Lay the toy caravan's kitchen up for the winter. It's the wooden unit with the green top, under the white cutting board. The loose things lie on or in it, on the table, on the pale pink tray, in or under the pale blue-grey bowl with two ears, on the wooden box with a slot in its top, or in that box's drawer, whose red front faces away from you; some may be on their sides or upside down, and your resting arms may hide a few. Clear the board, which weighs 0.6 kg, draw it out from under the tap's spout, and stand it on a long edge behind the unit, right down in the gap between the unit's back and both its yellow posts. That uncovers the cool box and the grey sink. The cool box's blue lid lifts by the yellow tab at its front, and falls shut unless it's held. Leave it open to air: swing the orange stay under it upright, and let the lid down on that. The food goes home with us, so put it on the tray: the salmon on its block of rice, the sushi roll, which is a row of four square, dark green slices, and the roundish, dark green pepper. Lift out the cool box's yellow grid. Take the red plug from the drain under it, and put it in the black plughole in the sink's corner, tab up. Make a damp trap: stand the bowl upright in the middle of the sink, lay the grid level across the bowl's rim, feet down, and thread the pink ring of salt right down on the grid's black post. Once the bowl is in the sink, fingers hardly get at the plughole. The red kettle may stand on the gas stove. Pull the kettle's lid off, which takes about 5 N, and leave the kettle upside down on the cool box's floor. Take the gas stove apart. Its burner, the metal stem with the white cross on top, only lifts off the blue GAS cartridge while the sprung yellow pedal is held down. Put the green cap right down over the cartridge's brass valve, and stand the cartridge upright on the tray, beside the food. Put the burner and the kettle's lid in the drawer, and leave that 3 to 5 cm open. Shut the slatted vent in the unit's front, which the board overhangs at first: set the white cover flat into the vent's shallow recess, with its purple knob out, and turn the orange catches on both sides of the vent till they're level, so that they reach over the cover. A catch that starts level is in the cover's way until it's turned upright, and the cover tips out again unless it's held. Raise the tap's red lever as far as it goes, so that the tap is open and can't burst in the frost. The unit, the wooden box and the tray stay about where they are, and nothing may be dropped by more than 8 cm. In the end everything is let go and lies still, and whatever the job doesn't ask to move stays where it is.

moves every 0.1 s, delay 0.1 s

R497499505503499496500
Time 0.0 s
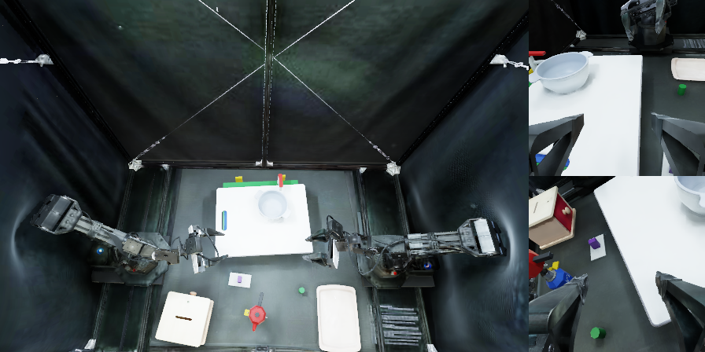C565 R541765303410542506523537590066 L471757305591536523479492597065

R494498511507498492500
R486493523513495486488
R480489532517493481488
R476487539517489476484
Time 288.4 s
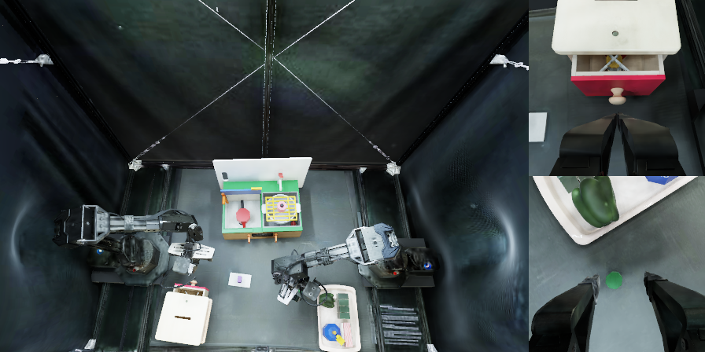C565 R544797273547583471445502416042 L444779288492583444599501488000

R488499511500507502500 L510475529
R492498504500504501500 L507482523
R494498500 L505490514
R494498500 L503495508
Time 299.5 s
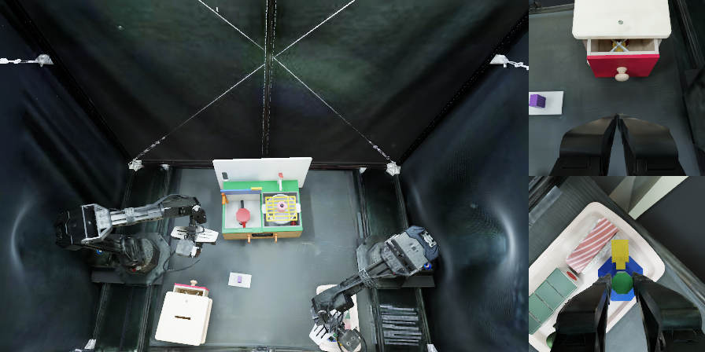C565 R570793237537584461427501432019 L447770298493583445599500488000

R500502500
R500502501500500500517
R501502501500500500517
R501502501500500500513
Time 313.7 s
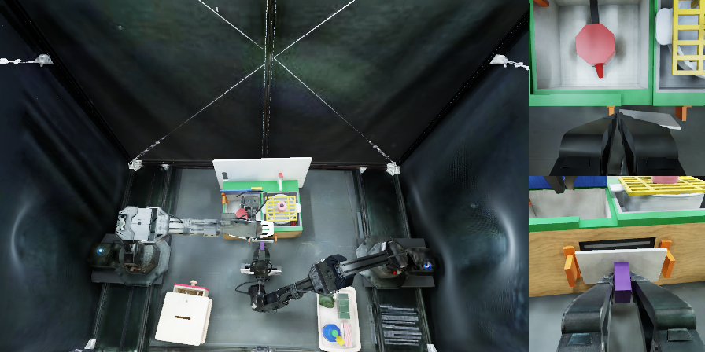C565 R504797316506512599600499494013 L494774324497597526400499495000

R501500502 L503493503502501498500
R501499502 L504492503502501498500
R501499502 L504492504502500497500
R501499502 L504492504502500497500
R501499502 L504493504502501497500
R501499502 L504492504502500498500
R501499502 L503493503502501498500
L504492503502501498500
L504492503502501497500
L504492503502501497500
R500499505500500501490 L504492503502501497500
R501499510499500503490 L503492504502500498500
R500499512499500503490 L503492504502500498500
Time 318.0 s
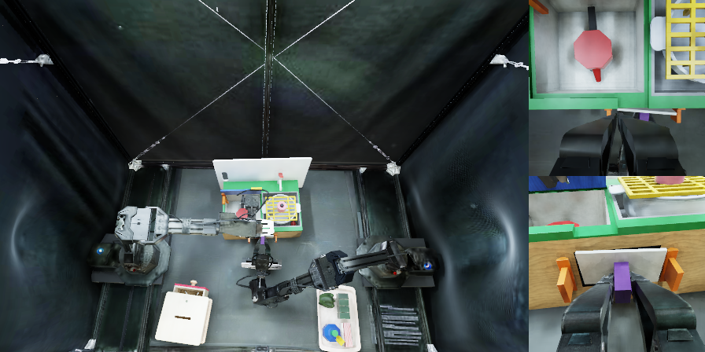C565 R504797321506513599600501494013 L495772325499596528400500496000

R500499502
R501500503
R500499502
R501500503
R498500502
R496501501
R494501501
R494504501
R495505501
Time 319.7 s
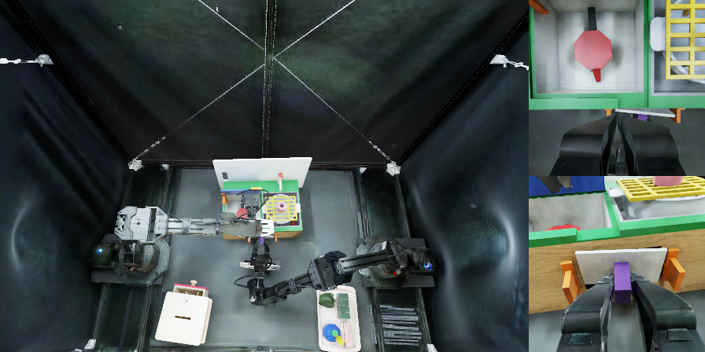C565 R504797321508512599600503492013 L495772325499596528400500496000

R498518502499498498490
R498516503496496498490
R499515504493493498490
R499512506491491498490
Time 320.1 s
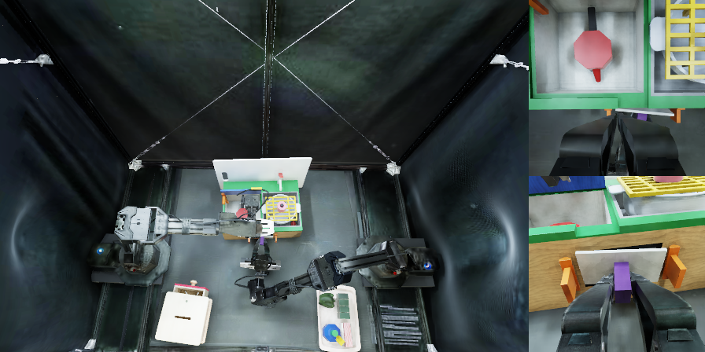C565 R504798322505514599600502494013 L495772325499596528400500496000

R499507506491491499490
R499507506492491499490
R499506505492492499490
R499506504495495499490
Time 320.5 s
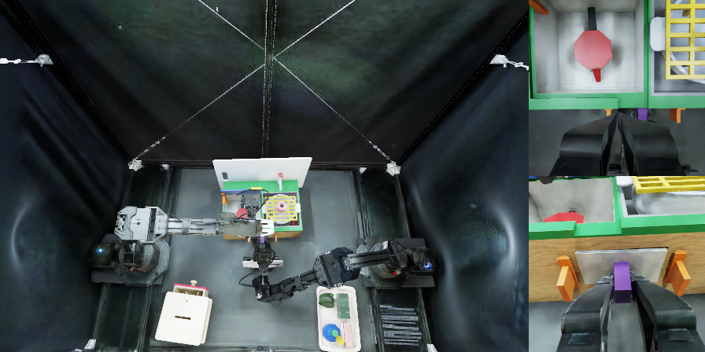C565 R504798323497523597600501502013 L495772325499596528400500496000

R500507503498497499490
R500506503
R499506503
R500506503
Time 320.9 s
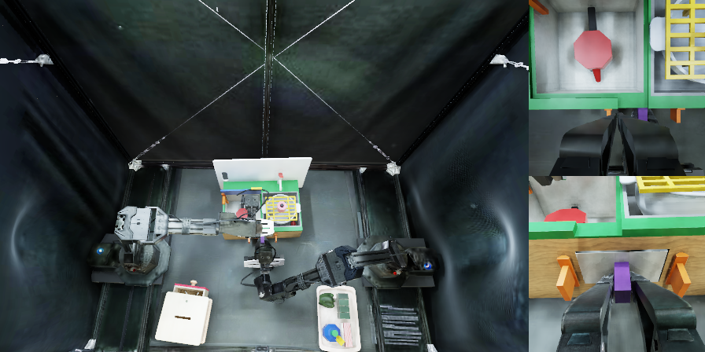C565 R504798323495526597600501505013 L495772325499596528400500496000

R500506503
R499506503
R499506503
R499506503
R499506503
R499506504
R500506503
R500506503
R499506503
R500506503
R500506503 L508507498
R499506503 L515514496
R500506504 L523523495
R500506503 L527528493
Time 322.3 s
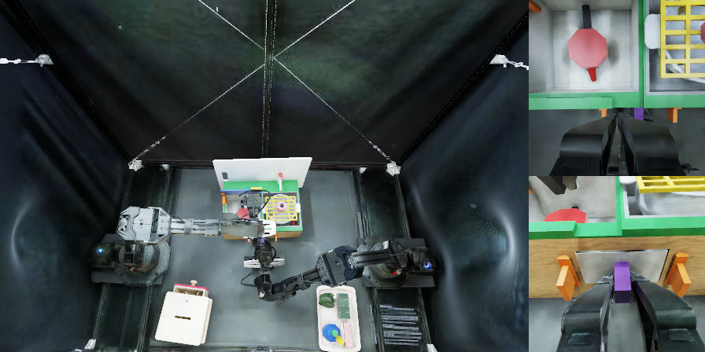C565 R504798323495526597600502505013 L499775324500596528400501496000

R500506503 L522529494
R499506503 L515528496
R500506503 L508527499
R500506503 L505525501
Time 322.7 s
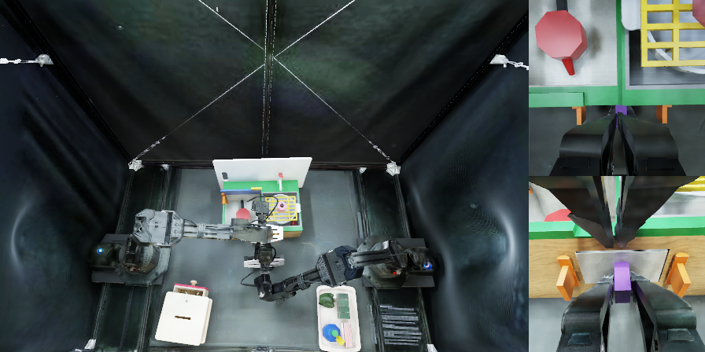C565 R504798323494526597600502505013 L505784323500596528400501496000

R500506503 L501521503
R500506503 L498518506
R500506504 L497514508
R500506503 L496512509
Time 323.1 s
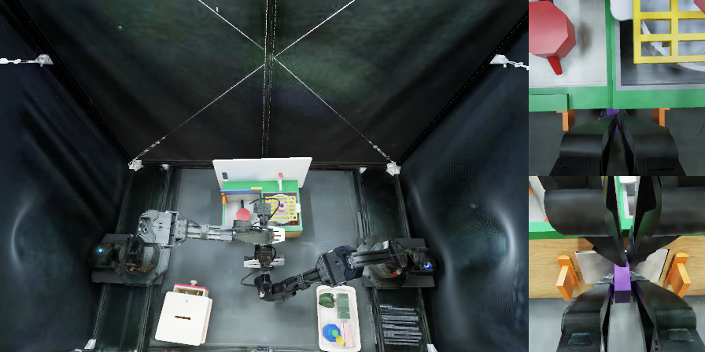C565 R504798323494526597600502505013 L506787323501596528400502497000

R500506503 L496511509
R499506503 L496510506
R500506503 L496508504
R500506504 L496508504
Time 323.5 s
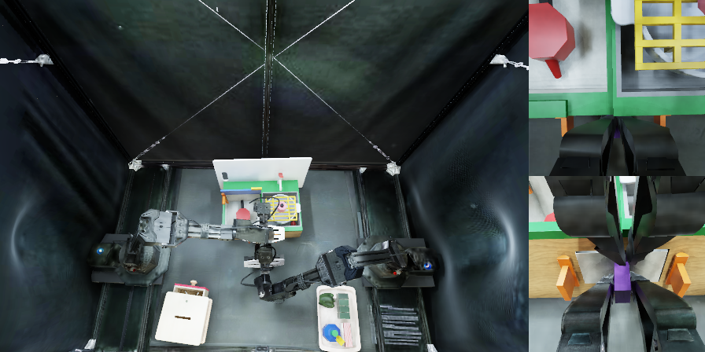C565 R504798323494526597600501505013 L506788324501596528400503496000

R499506504 L496508504
R500506503 L496508504
R500506503 L496508504
R500506503 L497508504
R500506503 L497506504
R500506504 L497506504
R499506503 L497505504
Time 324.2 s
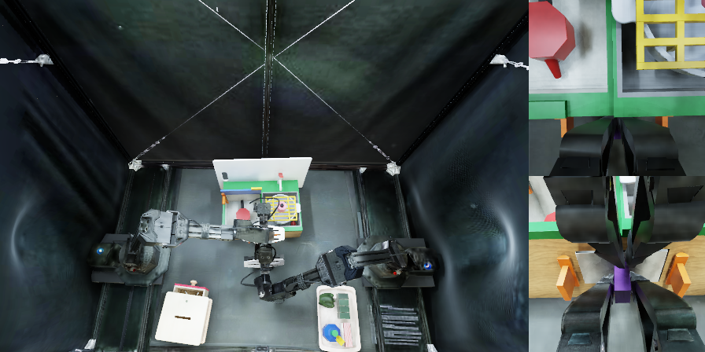C565 R504798323494526597600501505013 L506789324501596528400502497000

R500506503 L497505504
R500506504 L497505504
R499506503 L497505504
R499506503 L498504504
R499506503 L498503504
R499506503 L499501504
R500506504 L499501504
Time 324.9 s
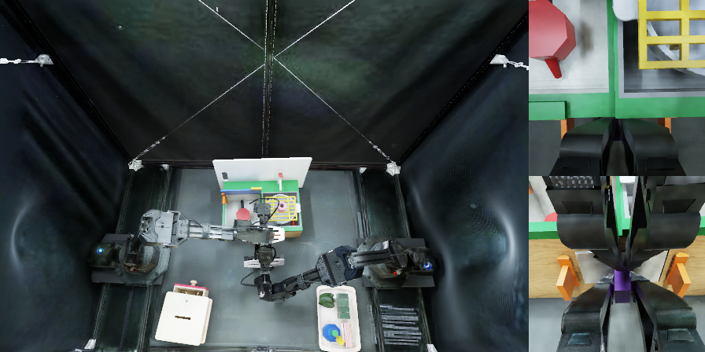C565 R504798323494526596600502505013 L505790324500596528400501497000

R499506503 L499501504
R500506503 L499501504
R499506503 L499501504
R500506503 L499500504
R500506504 L499501504
R499506503 L499500504
R499506503 L499500504
R500506503 L499501504
R499506503 L499500504
R500503501 L499500503
R500501500 L500500502
R500500500
R500500500500499499517
R500501500500499499517
R500501500500499499513
R501504498
R501504498
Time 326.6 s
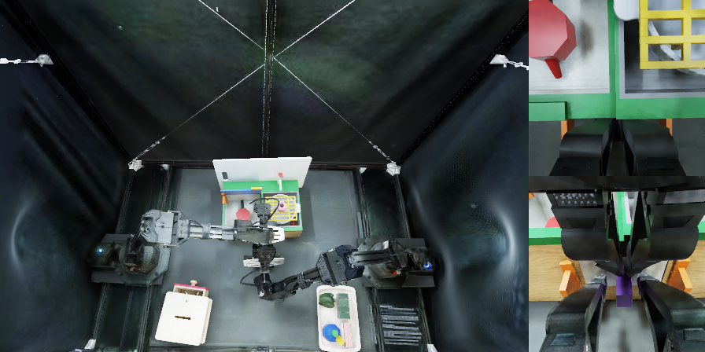C565 R503797323494526596600502505029 L505790324500596528400501496000

R501504498
R501504498
R501504498
R501504498
R501504498
R501504498
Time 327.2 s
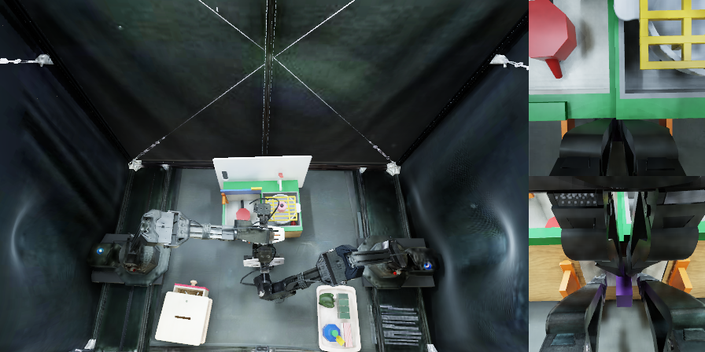C565 R503797323494526596600502505029 L505790324499596528400500496000

R501504498
R501504498
R501504498
R501504498
R501503498
R501504498
R501503498
R501503498
R501503498
R501503498
R501501490
R501499482
R501495466
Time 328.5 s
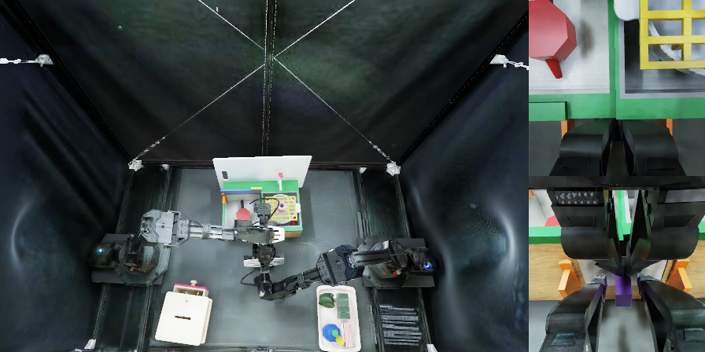C565 R504797323495526597600501505029 L505790324499596528400500496000

R497491450
R484494433501498500500
R474498427
R469505463503499499500
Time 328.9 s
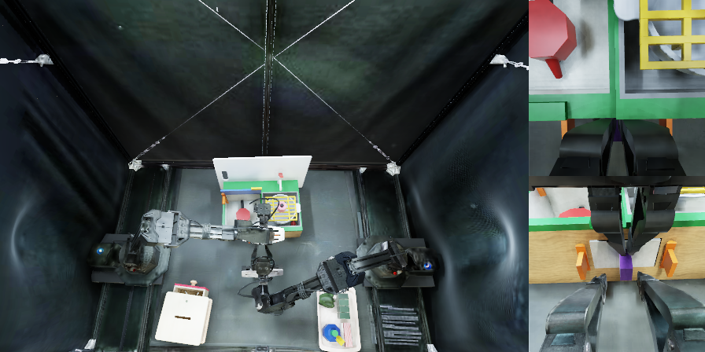C565 R501794310496525597600501504029 L505790324499596528400500496000

R468508500504500499500
R476509527503500499500
R485508537502501500500
R491508530
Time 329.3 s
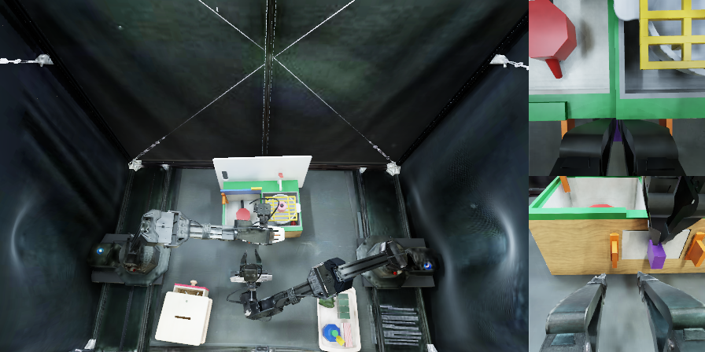C565 R492795311498521598600499503029 L505790324499596528400500496000

R495509519
R497509511
R498508506
R498505500
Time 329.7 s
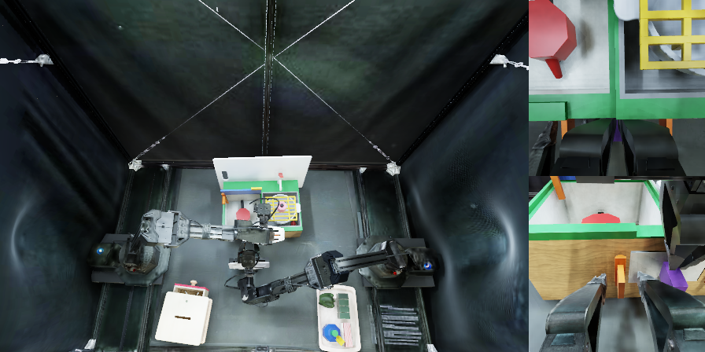C565 R491797321498521598600498502029 L505790324499596528400500496000

R498504496
R498502493501498501471
R498503492500498501471
R498503492500498501484
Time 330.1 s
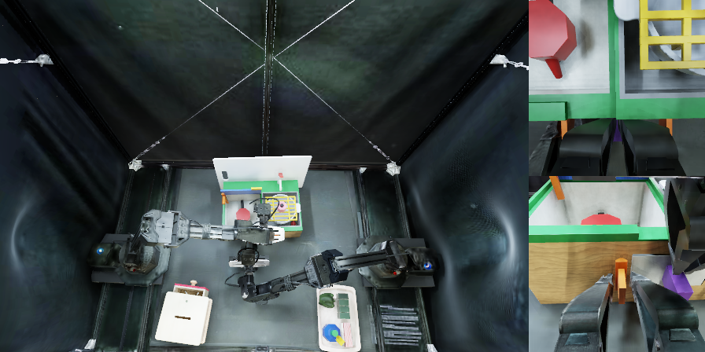C565 R491797323498520598600498502013 L505790324499596528400500496000

R499503492500498501490
R499503492500498501490
R499502492500499501490
R499502492499497495490
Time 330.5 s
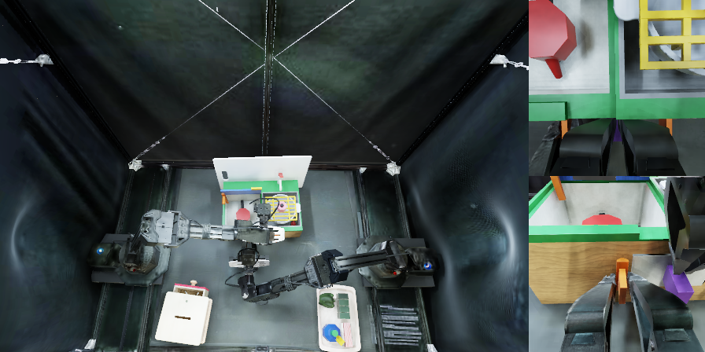C565 R491797323498520598600498503010 L505790324499596528400500496000

R499503492498496490490
R499503492497494480490
R499502492496493473490
R499503492495491468490
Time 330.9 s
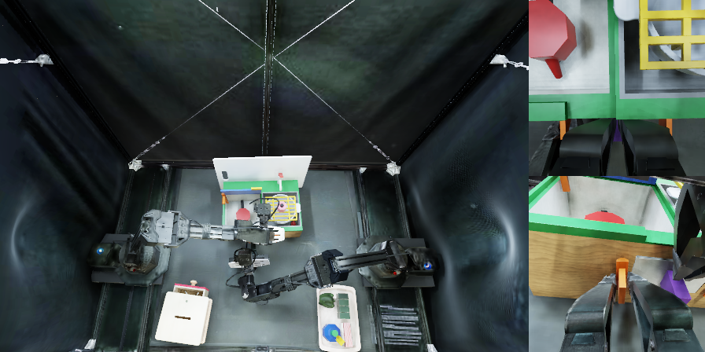C565 R491798323497521598597475508010 L505790324499596528400500496000

R499503493494490467490
R499502493494490466490
R499502493494489465490
R499502493495489465490
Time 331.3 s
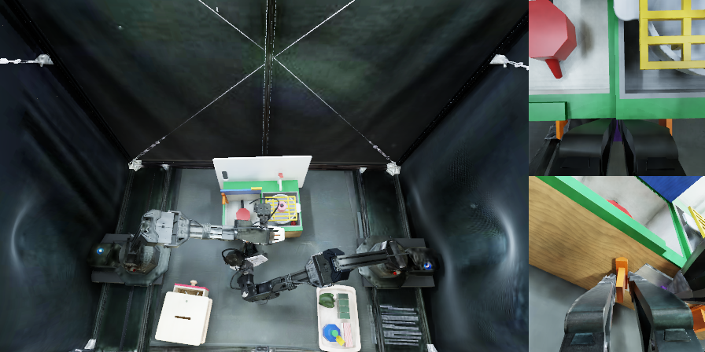C565 R491798322497526597578440519011 L505790324499596528400500496000

R499501493496489466490
R499502494496489466490
R499502493496488466490
R499501494496489468490
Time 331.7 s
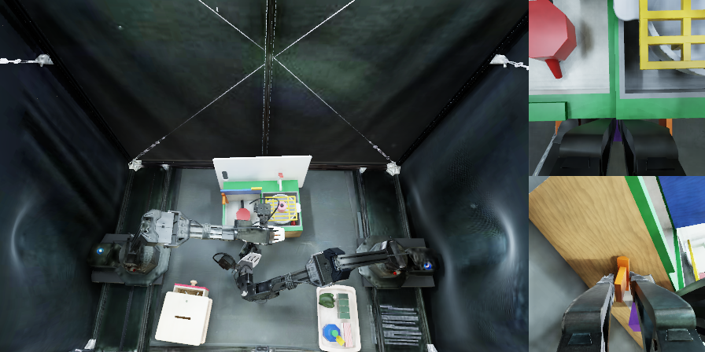C565 R491799322497530595534410529013 L505790324500596528400501496000

R499501494497490471490
R499501494497492479490
R498501494497495486490
R498500494497497494490
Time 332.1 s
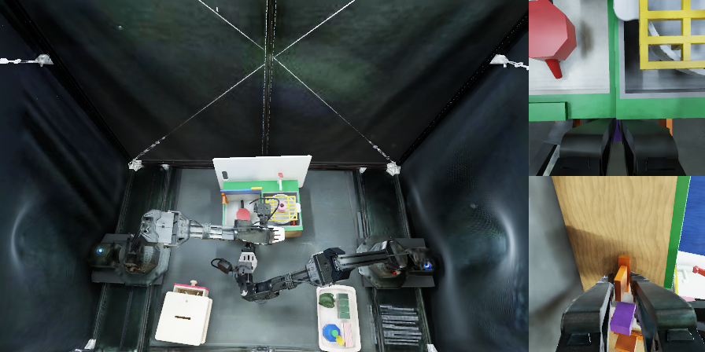C565 R492799322497531595503405531014 L505790324500596528400501496000

R498500494
R498501493498500501516
R498500494498500501516
R498500494498500502513
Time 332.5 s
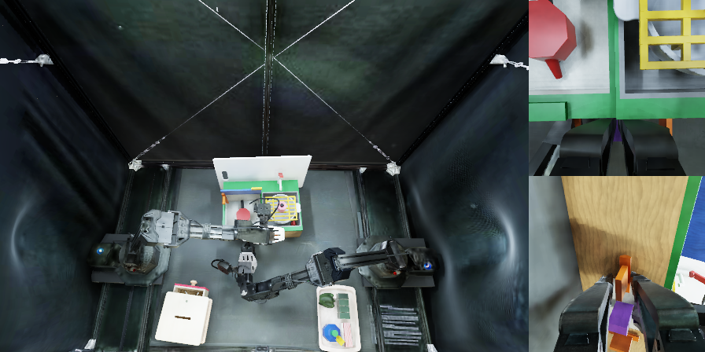C565 R492800321497533594498406533027 L505790324500596528400501496000

R497499496
R497498496
R497498496
R497498496
R497498496
R497498496
R497498496
R498498496
